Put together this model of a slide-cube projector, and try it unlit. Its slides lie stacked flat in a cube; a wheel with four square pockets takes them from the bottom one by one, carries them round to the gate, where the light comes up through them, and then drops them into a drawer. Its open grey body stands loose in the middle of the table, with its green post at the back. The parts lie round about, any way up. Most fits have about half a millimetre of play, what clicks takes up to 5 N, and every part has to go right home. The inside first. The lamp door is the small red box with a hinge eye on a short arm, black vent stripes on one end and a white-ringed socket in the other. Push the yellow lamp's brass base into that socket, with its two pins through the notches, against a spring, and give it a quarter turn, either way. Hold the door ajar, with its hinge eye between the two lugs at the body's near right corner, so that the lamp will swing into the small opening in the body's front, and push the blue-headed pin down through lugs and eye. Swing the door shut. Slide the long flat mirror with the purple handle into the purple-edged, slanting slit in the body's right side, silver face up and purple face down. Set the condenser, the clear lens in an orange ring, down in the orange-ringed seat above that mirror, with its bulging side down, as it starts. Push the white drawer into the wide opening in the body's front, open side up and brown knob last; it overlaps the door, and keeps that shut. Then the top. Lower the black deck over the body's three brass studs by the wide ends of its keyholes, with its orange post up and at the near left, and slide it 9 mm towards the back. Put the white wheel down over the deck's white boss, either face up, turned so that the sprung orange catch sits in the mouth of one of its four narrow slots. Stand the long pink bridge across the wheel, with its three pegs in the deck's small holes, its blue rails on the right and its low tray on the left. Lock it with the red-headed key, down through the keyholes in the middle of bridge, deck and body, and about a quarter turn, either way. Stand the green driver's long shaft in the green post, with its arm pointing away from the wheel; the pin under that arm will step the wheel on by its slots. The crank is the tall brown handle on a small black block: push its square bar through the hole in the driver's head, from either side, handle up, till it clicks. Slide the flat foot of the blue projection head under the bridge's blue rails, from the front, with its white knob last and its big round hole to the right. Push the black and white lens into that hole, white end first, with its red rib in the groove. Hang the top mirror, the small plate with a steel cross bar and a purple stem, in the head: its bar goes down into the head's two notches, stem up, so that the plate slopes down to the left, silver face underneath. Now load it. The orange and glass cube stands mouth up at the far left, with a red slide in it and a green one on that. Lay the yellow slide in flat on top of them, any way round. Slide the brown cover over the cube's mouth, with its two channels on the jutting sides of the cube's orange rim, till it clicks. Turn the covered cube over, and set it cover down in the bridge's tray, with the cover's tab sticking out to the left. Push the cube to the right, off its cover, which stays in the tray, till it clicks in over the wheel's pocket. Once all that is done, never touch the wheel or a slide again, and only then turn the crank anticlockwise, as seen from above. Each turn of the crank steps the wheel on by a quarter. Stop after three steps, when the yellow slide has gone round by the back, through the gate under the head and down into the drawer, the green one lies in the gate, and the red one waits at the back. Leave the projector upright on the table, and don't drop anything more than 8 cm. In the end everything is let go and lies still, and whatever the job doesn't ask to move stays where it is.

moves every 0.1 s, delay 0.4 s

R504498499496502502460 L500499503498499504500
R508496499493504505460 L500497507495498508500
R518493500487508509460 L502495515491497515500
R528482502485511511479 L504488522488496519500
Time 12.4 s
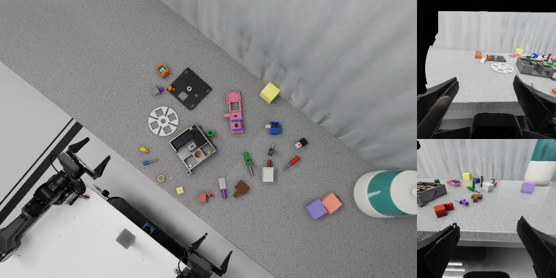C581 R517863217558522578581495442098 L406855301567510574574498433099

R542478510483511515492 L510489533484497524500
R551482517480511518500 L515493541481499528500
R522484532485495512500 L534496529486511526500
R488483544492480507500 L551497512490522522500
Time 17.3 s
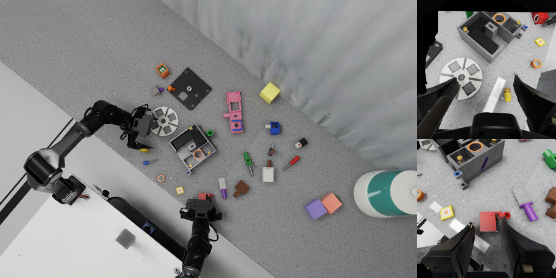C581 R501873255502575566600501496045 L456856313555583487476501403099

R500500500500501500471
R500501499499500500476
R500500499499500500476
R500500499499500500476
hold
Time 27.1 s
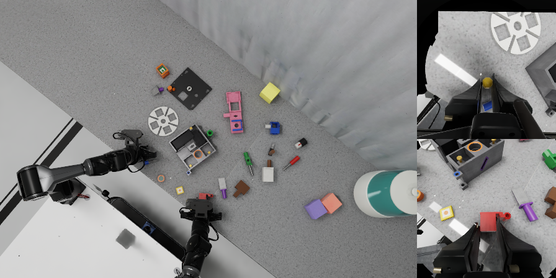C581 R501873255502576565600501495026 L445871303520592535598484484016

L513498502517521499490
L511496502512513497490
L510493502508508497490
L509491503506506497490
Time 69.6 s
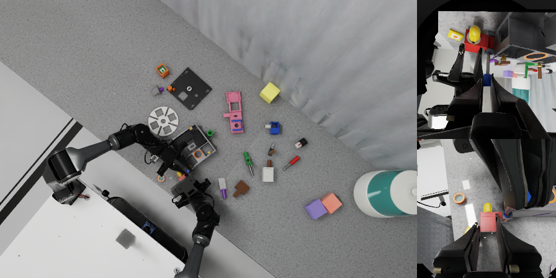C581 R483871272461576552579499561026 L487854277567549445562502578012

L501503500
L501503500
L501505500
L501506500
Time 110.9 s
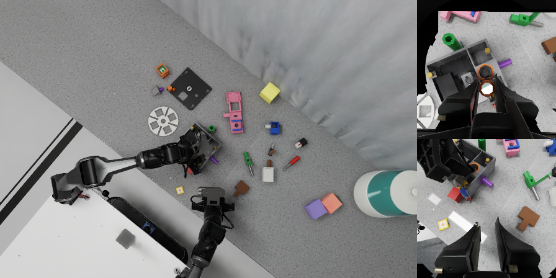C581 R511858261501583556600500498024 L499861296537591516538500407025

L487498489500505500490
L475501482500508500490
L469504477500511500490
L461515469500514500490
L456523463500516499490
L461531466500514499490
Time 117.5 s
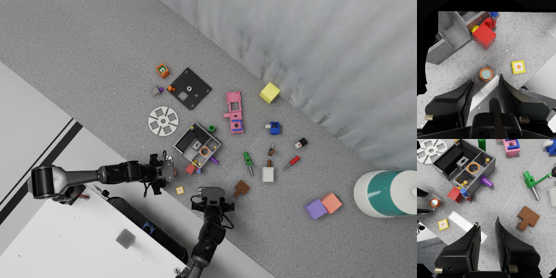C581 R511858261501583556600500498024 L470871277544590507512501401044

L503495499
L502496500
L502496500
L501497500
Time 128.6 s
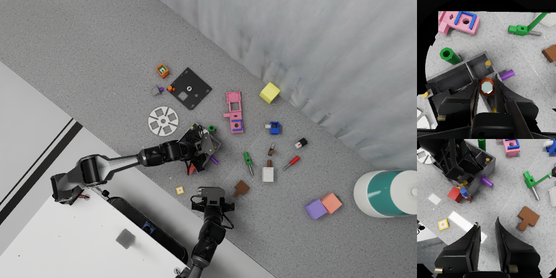C581 R511858261501583556600500498024 L505864299547587517533501406025

L500507500
L500507500
L500507500
L500507500
L500507500
L500506500
L500506500
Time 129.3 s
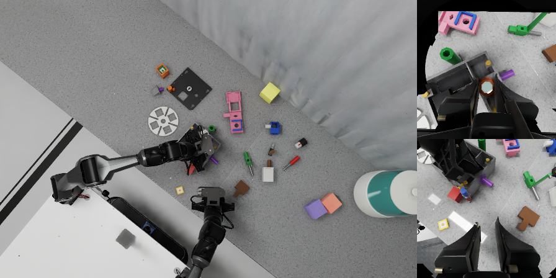C581 R511858261501583556600500498024 L505864299547587517533501406025

L500506500
L500506500
L500505500
L500505501
L500505500
L500505500
L500505500
L500505500
L500505500
L500505500
L500505500
L500503500
L499500500
L499500500501500501490
L500499500
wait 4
L500501499
L500502499
L499503499
L499504500
L499504499
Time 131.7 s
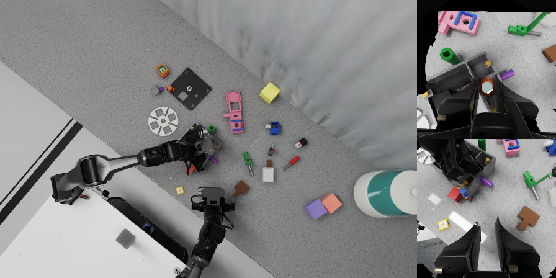C581 R511858261501583556600500498024 L505864299547587517533501406025

L500505498
L501505499
L501505499
L500505500
L499505500
L500506500
L500507499
L500506499
L500506499
L499506499
L499506499
L499506499
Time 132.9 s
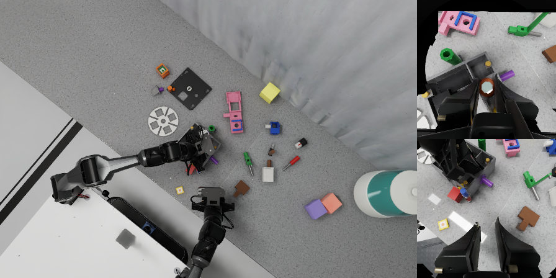C581 R511858261501583556600500498024 L505864299547586517533501406025

L499506499
L499507499
L499506499
L499506499
L499506499
L499506499
L499506499
L499506499
L499504499501500501490
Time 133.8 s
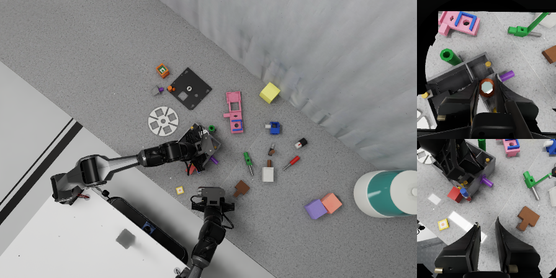C581 R511858261501583556600500498024 L505864299548586518533501406026

L499502499
L499502499
L499501499501500502490
L499501499
L498501499
L499501499
L499501499
L498501499
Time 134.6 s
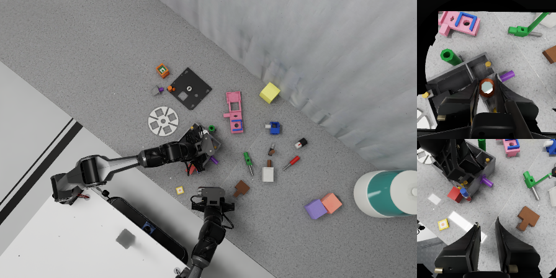C581 R511858261501583556600500498024 L505864299547586519533503406026

L498501499
hold
hold
hold
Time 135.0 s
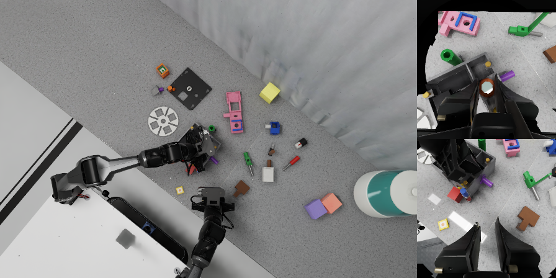C581 R511858261501583556600500498024 L505864299547586519533503406026

L499501499
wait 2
L499501499
L499501499
L498502499501501501490
L498502499
L499502499
L499502499
L499502499
L498502499
L498502499
L499502499
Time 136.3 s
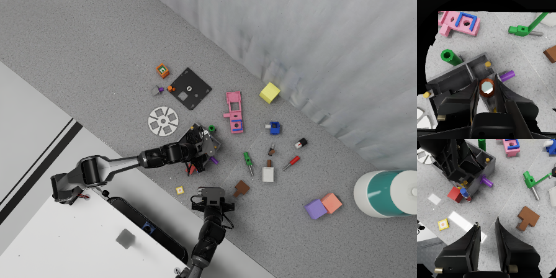C581 R511858261501583556600500498024 L505864299546586520533504406026

L499502499
L498502499
L499502499
L499502499
L498502499
L499502499
L498503499
L498503499501501501490
L498503499
L498503499
L498503499
L498503499
L498503499
L498503499
L498503499
L498503499
L498503499
L498503499
L498503499
L498503499
L498503499
L497504498
L497506498
L497507499
L496507499
L496508498
L496508497
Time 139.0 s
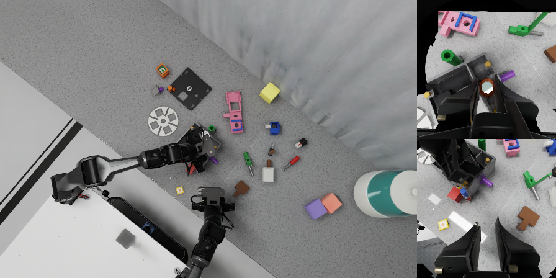C581 R511858261501583556600500498024 L505864299547586520533505406026

L498508497
L499508497
L498508499
L498508501
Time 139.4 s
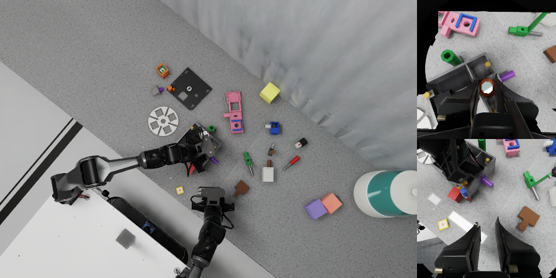C581 R511858261501583556600500498024 L505863299548586521533505406026

L497508500
L496508500
L496509499
L497510499
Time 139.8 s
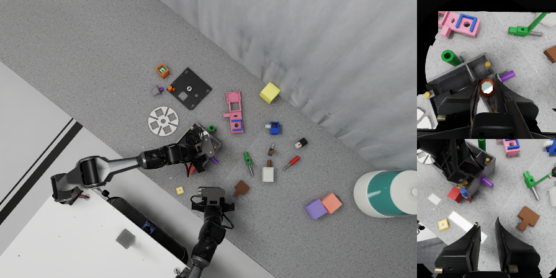C581 R511858261501583556600500498024 L505863299547585521533505406026

L497509499
L497509499
L497509499
L497509499
L497510499
L497509499
L497509499
L497509499
L497509499
L497510499
L497510499
L497509499
L497509499
L497508499501501503490
L497505499501500503490
L497505499501500503490
L497504498500500503490
L497504499
L497504499
L497504499
L497504499
L497504499
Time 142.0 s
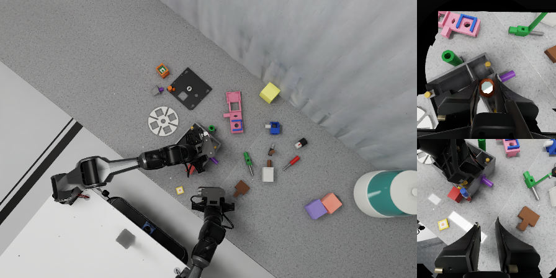C581 R511858261501583556600500498024 L505863299547586522533506406026

L498504499
L498503499
L498503499
L498503499
L498503499
L498503499
L498503499
L498503499
L498503499
L498503499
L498504499
L497504499
L497505498500500502490
L497506498
L497505498
L497505498
L497505498
L497505498
L497505498
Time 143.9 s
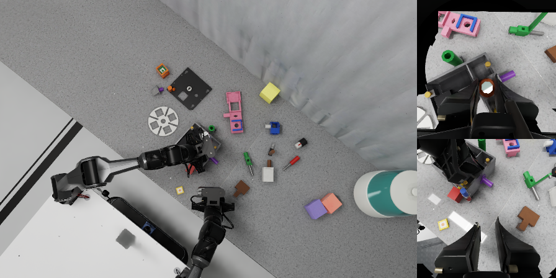C581 R511858261501583556600500498024 L505863299547586522533507406026

L497505498
L497505498
L497505498
L497505498
L497505498
L497505498
L497505498
L497505498
L497504498
L497502498
L497501498
L497499498
L497500499
L498500499
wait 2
L499500500500500502490
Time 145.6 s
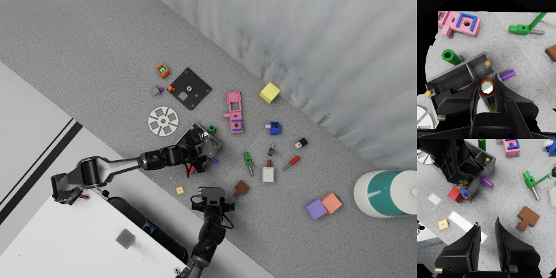C581 R511858261501583556600500498024 L505863299546586522533507406026

L499501500
hold
hold
hold
hold
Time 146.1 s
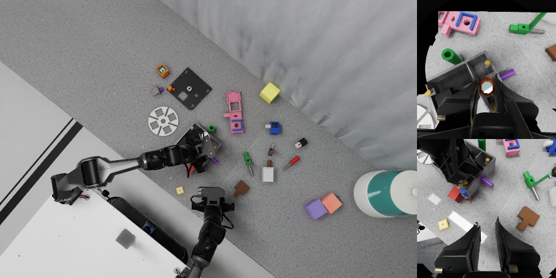C581 R511858261501583556600500498024 L505863299544587522533507406026

hold
L500501501501500501490
hold
hold
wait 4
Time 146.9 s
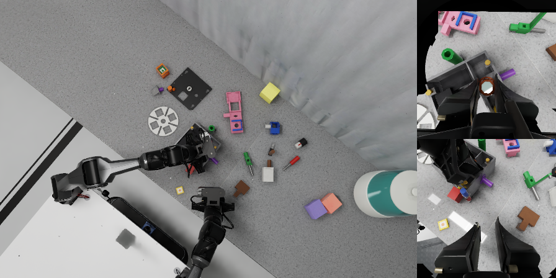C581 R511858261501583556600500498024 L505863299544587522533508406026

L500501501
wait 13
L500499501
L500496501
L500496501
L500497501
L501497502
L501497502
L501497501
L501497502
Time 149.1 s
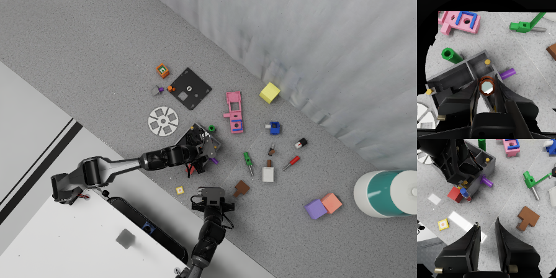C581 R511858261501583556600500498024 L504863299543588522533508406026

L501497502
L501497501
L501497501
L501497501
L501497501
L501498501
L500498501
L501498501
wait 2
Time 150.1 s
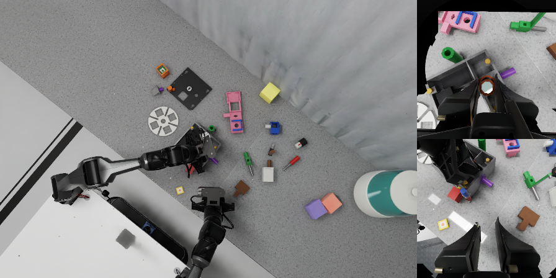C581 R511858261501583556600500498024 L504863299542588522533508406026

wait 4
L502496501
L503494502
L503494502
L503494501
L503494501
L503494500
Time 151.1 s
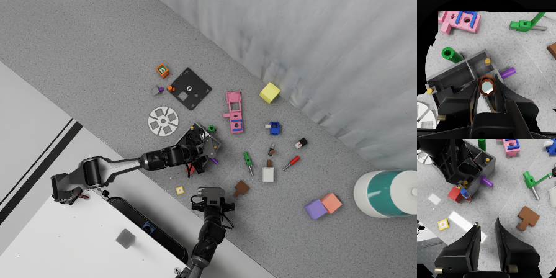C581 R511858261501583556600500498024 L504863299541588522532508406026

L503494500
L503495501
L503495501
L503495500
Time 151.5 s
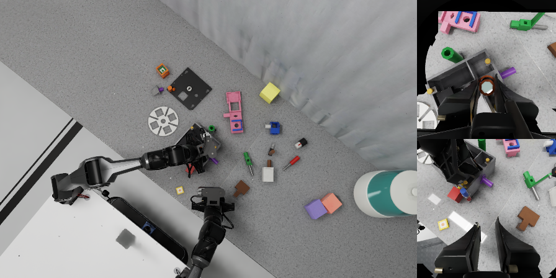C581 R511858261501583556600500498024 L504863299541589522532509406026

L503495500
L503495500
L503495501
L502496501
L502496500
L502496500
L501496500
L501497500
L501497500
L500497500
L500497500
